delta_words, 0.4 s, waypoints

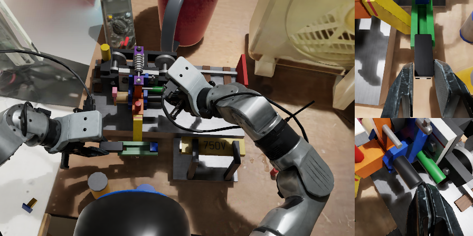R 38 624 376, -61 67 42, 55 -2 83, 0. L -88 640 267, 71 70 10, 6 7 -100, 18. Camera 716, 8 88 47, 100 -9 0

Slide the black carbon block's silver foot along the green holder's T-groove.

R left 12 up 7 near 5 ccw 2 tipleft 2 L left 1 down 2 cw 1 tipright 3 close 18
